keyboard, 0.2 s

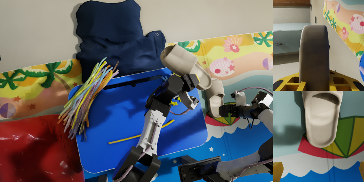R 630 1021 24, -1 100 9, 100 1 7, 94. L 351 811 141, 88 29 37, -23 95 -19, 15. Camera 952, 13 99 11, 99 -13 0

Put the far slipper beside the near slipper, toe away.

L> d2 s1 x15
